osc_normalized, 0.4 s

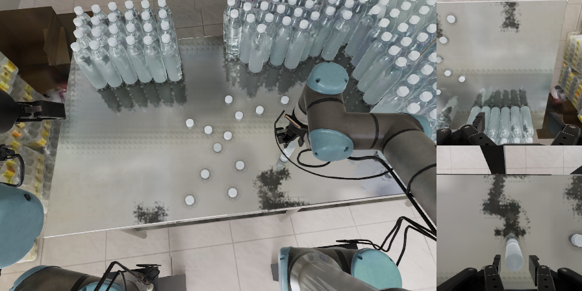R 378 -227 126, 0 0 -100, 0 100 0, 43. L 373 363 413, 47 0 -88, 1 100 0, 87. Camera 55 27 866, 42 -3 -91, -11 -99 -2

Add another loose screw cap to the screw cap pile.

[0.000, 0.000, 0.007, 0.000, 0.000, 0.000, 0.03, 0.000, 0.000, 0.000, 0.000, 0.000, 0.000, -0.99]
